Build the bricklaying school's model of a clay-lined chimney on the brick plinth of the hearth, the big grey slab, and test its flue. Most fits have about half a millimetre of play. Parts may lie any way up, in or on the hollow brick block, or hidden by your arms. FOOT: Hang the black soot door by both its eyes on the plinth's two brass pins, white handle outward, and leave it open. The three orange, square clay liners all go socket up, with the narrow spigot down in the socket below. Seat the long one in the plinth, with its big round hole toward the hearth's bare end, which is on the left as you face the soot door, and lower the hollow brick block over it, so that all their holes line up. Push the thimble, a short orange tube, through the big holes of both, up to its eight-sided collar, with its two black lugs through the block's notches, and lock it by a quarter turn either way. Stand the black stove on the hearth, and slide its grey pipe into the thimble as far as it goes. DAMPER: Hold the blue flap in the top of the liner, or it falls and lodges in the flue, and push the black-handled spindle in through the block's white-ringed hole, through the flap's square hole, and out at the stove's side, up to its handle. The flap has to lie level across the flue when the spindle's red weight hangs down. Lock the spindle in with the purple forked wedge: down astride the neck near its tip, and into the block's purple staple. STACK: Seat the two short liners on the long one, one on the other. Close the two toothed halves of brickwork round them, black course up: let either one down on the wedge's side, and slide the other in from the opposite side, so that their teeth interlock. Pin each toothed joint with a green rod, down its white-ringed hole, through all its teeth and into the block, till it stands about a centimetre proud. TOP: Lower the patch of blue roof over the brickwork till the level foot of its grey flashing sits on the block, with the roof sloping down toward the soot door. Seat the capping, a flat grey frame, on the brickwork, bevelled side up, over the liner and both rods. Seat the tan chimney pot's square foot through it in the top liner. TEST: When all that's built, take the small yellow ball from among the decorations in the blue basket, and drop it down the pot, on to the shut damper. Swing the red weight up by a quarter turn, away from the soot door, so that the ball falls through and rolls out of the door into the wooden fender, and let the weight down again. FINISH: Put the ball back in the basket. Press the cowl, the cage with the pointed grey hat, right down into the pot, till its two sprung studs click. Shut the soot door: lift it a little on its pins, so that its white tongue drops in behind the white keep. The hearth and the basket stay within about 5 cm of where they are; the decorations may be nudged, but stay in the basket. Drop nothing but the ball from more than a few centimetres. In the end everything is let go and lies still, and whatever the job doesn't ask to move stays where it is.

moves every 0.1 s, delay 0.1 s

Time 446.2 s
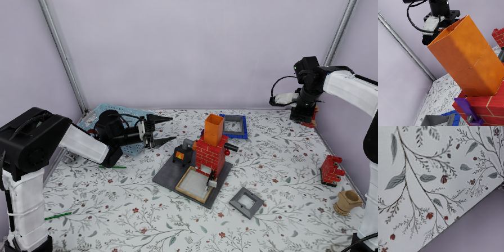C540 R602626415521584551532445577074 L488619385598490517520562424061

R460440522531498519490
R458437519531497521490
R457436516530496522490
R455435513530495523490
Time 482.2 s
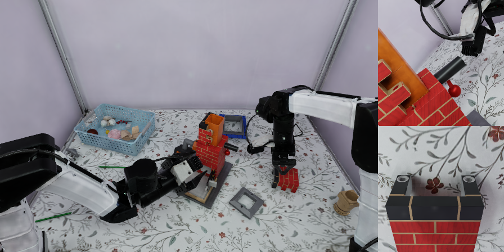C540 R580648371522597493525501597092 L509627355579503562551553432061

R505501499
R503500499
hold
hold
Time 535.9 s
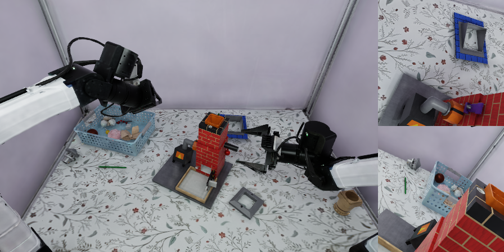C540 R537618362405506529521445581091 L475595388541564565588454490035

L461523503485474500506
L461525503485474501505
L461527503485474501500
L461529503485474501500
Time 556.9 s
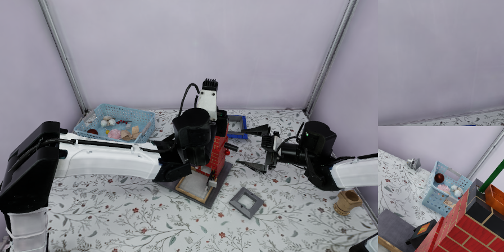C540 R537618362405506529521445581091 L518587377524489597597501476005

hold
L499500500500499500509
L499501500
L499504500
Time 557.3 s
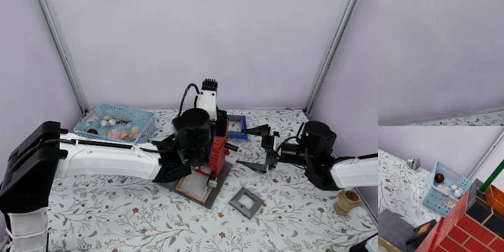C540 R537618362405506529521445581091 L518587377524489597597500476005

L499507500
L499511501
L500513501
L499514501
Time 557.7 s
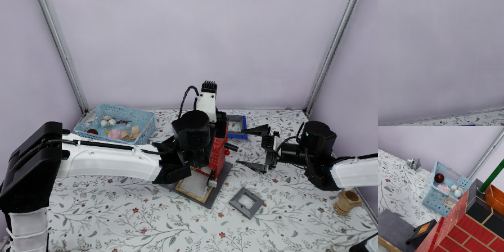C540 R537618362405506529521445581091 L518589377523489597597500476005

L499513500
L499514500
L499514501
L499514501
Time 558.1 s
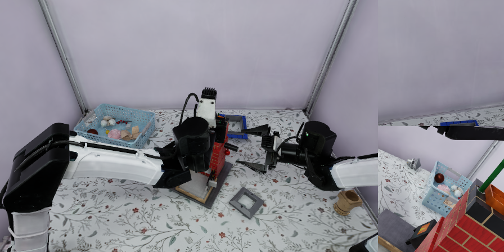C540 R537618362405506529521445581091 L518593377523489597597501476005

L498514501
L498513500501499499500
L498512501
L499508501
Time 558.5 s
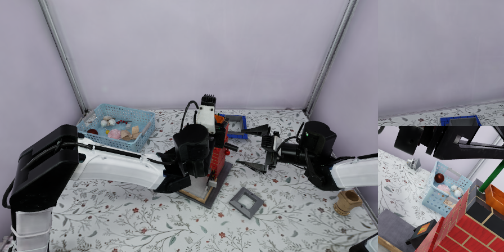C540 R537618362405506529521445581091 L518598377523489597597500476005

L499507501
L499506500
L500509500
L500511500
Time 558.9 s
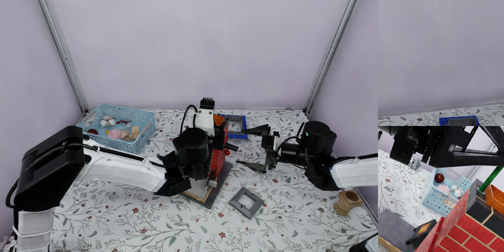C540 R537618362405506529521445581091 L518599377523488597597498477005

L500513501499500503500
L500516501499500505500
L501516501498499505500
L502516501498500506500
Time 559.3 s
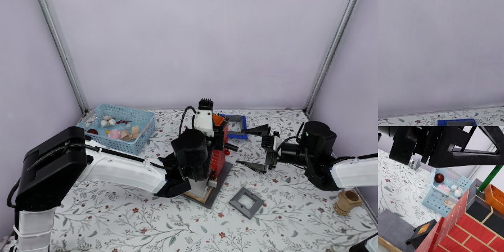C540 R537618362405506529521445581091 L517599377523486596597496477005

L502516501498500506500
L502516502498499507500
L502516501498500507500
L502516501498500507500
L502516501498500506500
L502512501498500505500
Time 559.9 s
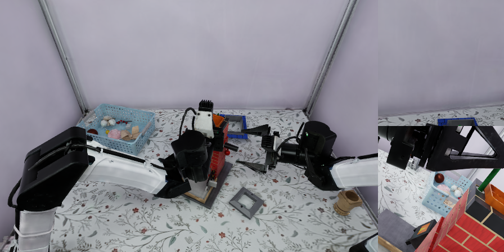C540 R537618362405506529521445581091 L518602377523488596597498476005

hold
L499493500
L499493499
L499493499
L499493500
L499494500
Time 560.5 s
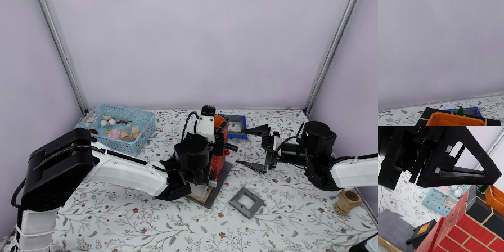C540 R537618362405506529521445581091 L518605377524490597597502476005

L499492500
L499491499
L499491499
L499491499
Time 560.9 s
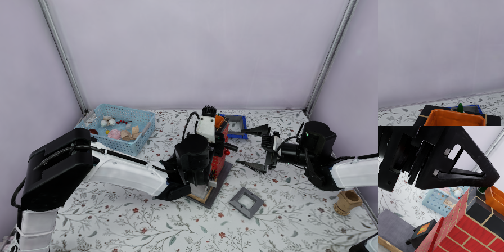C540 R537618362405506529521445581091 L518606377524491597597503476005

L499492500
L499492500501499497500
R504500503500503501500 L499492500501499497514
R507499506499506502500 L499492500501500497514
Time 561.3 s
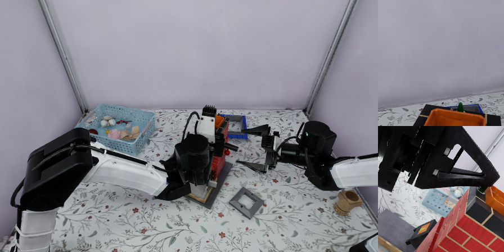C540 R537618362405506529521445581091 L518606377524491597597503476007

R514504509497511503500 L499492500501500497510
R520510510494514503500 L499494500
R528516512491517504500 L498495497501499499500
R532517513490519504500 L496496496501498499500
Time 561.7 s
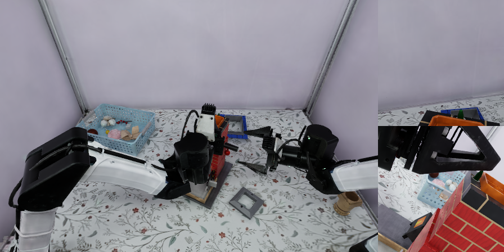C540 R540621363407506535527447580091 L518604377524490597597502476019

R534516514489520505500 L493495489501497499500
R535515515489521505500 L491493483501497499500
R536513518489522505500 L493497475499500499500
R537512520489523505500 L494505471497503499500
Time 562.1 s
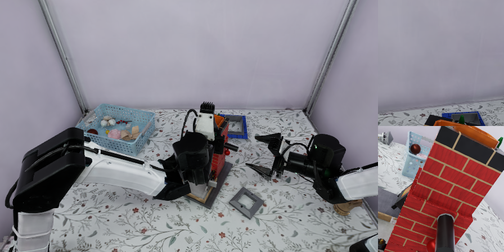C540 R549628366414510551542457580091 L517600374522489597598499478019

R537512522489523505500 L497510474494507498507
R538513523489524505500 L500513478492510497507
R537514525488524505500 L501509485490512493514
R536517527487525505500 L503504489488514490510
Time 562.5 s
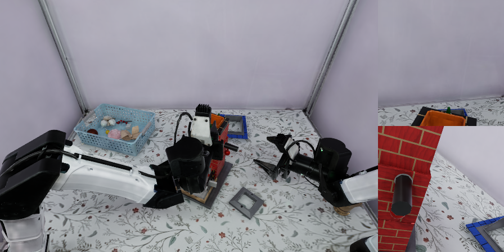C540 R559632372426514566559465573091 L516597366527490596596492473027

R535520529486525505500 L504502493487515488516
R534521531485526505500 L505503494487516487510
R531518534485526505500 L505506495486517486516
R528514537486526506500 L505508496486518486510
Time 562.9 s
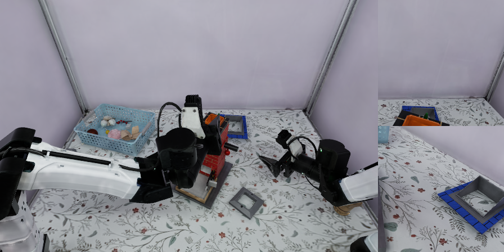C540 R568638379442522578575476562091 L516589362537492593589474462046

R524513540486527506500 L505511495486518486516
R522516540485528505500 L505512494486518485510
R517517541485528505500 L506513493486518485516
R513517540485528504500 L506514493486519485510
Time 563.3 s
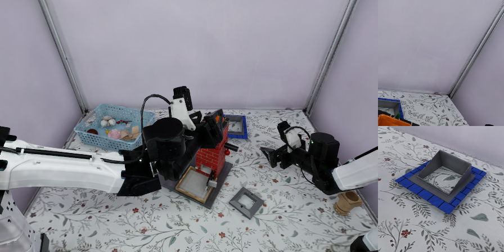C540 R574642391461531587588485545091 L515584360549493587575454453065

R506519540485527504500 L505514493486519485516
R503519540485528504500 L505514493486519485510
R496518540486526504500 L505514492487518484513
R492517539487525503500 L505513491487518484508
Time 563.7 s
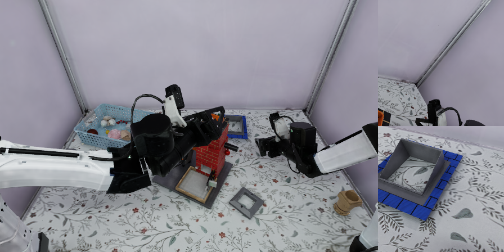C540 R573647405479541589596492526091 L515583358561492579558437449084

R496513526490519502500 L505513493490514488505
R494512523491518502500 L504510494490514487500
R491511523491517502500 L502507494490515485500
R483509529492517502500 L501508493489517483500
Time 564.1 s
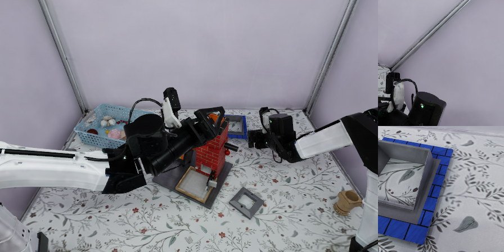C540 R568650415492549587599495512091 L516583356569491572543425449090

R478509528493516501500 L500507492489518482500
R481511522492515501500 L501505491489518481500
R484512520492515500500 L501504490488519480500
R485511519492514500500 L500503491489518481500
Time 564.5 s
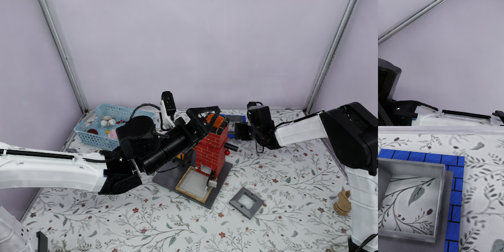C540 R559652425500553585600497502091 L515583355576485563523415453090

R486508517494513500500 L499505492489516483500
R490506510495511499500 L500507494492513487500
R493504507496509499500 L501510496493511491500
R495502506498508499500 L501514499495508494500
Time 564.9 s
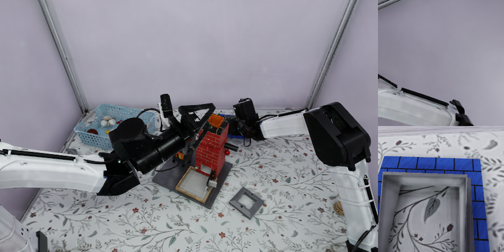C540 R553655432506557582600498494091 L514580353580477555502409459090

R495500507499507500500 L501518501495507497500
R495499506500506500500 L502522502495505499500
R495498505500505500500 L503523502496505501500
R496496505501504500500 L504525503496503502500
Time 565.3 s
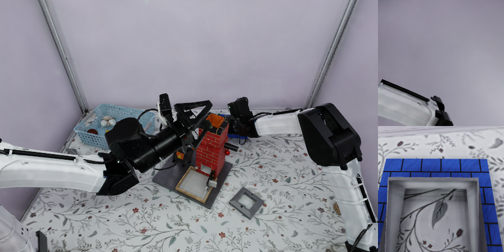C540 R550655434508558581600499491091 L513578352581473552494408461090

R496495505501504500500 L504526504497503503500
R496495505501504500500 L504528505497502503500
R496495504501504500500 L504529505497502504500
R498496502501504500500 L504529505497501504500
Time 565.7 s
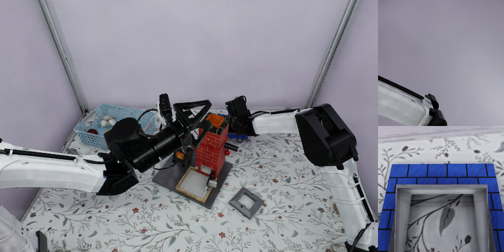C540 R549655436508558581600500490091 L513578352582472551492408462090

R500497500501503499500 L504528505497501504500
R501497500501503499500 L504527505497501504500
R501497500501503499500 L504527505497501504500
R502497500501503499500 L505527505497501504500
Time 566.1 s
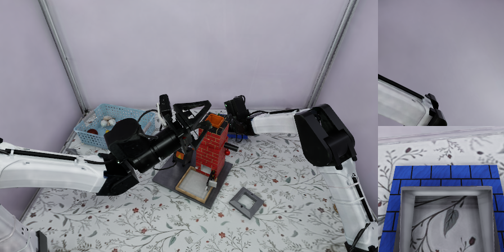C540 R548654436508557581600500490091 L513579352582472551492408463090

R501498500501503499500 L504524504498501504500
L503514502499501503500
L500502500
L499495499
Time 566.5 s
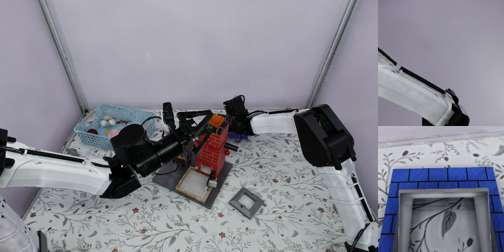C540 R548654436511556582599499488091 L514586354583478551496406466090

L499496499
L499496499
L499497500
L499497500
L499497500
L499497500
L499497500
L499497500
R501502503 L500497500
R502504505499499500500 L500497500
R503508510 L500497500
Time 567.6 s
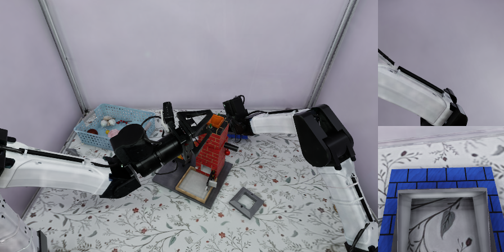C540 R548654437511556582599499487091 L514586354583477550495406465090

R504510512 L500497500
R503510511 L500498500
R505509511 L500498500
R505506510 L500498500
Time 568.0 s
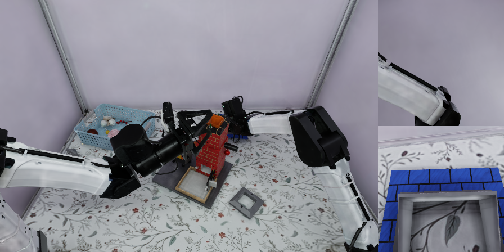C540 R548657439511556582599499487091 L514586354583477550495406465090

R503504510499498500500 L500498500
R502505509 L500498500
R502505507
R503506507
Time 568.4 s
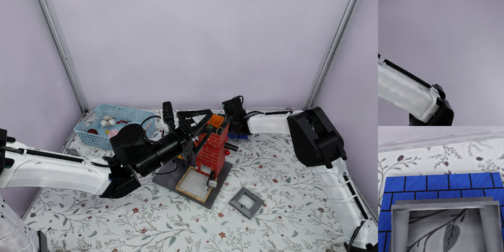C540 R548658442512556582599500486091 L514586353583477550495406465090

R504505507498498499500
R503503506
R502502504
R502502501
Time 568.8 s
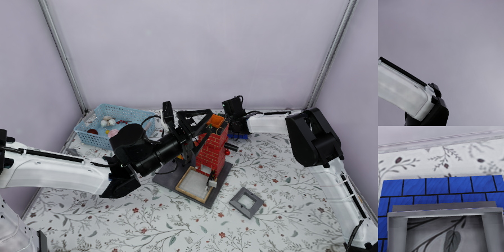C540 R549659444512556582599500486091 L514585353583477550495406465090

R502502501
R502502501
R502502501
R502502501
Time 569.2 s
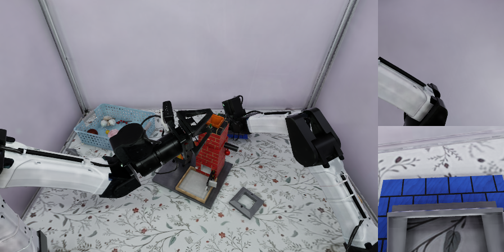C540 R549659444512557582599500486091 L514585353583476550495406465090

R501502500
R500501500
hold
hold
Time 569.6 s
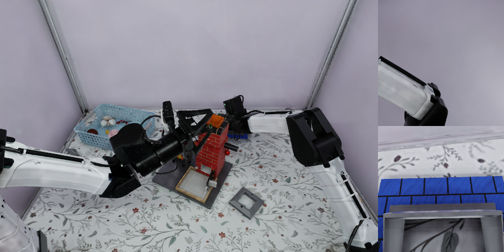C540 R549659444511557581599499488091 L514585354583477550495406465090

hold
R500501500
R500502500
R500503502
R501504504
R501505505
R501504507
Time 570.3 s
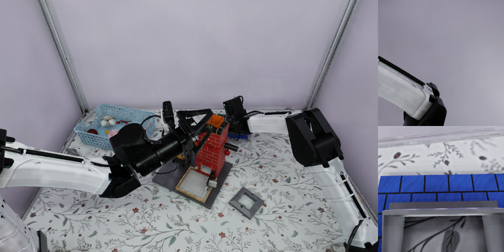C540 R549661444511558581599499488091 L514585354583477550495407465090

R502503509
R502503510
R502502508500500500500
R502502507
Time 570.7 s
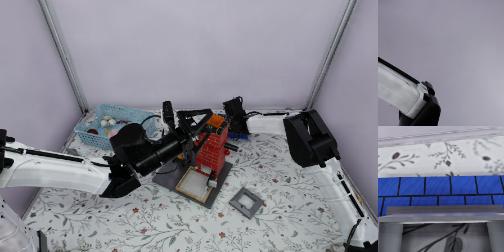C540 R549663446511558581599499488091 L514585354583477550495407465090

R502502507
R502502508
R502502507
R503502507
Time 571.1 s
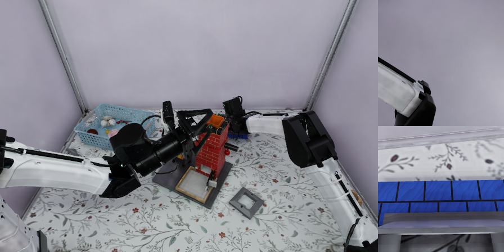C540 R549664448510558581599499488091 L514585354583477550495407465090

R502501506501501501500
R502500505
R501499504
R501498503
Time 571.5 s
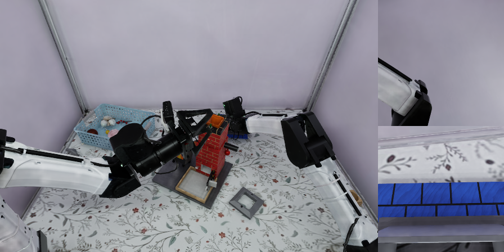C540 R550665449511558581599498488091 L514585354583477550495407465090

R501497503
R501496503
R501497503
R501496503
R500497502
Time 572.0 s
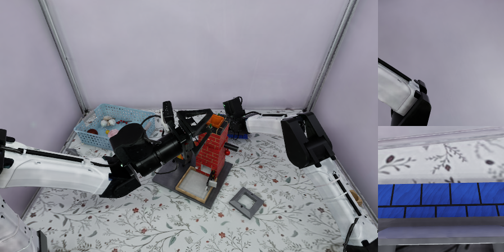C540 R550665450511558581599499488091 L514585354583477550495407465090

R500498501
hold
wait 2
R499499501500500500479
R499499501500500500479
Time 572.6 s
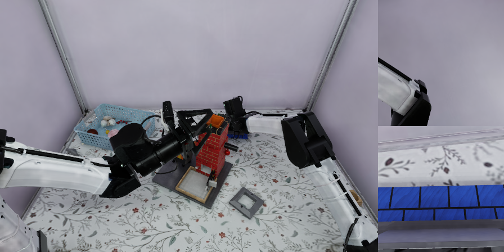C540 R550664450511558581599499488088 L514585354583477550495407465090

R499499501500500500486
R500499500500500500490
R500500499500500500490
R500499499500500500490
R500498498
R501497497499500499490
R500491494
R500485492
R497475490499500501490
R495465487500499503490
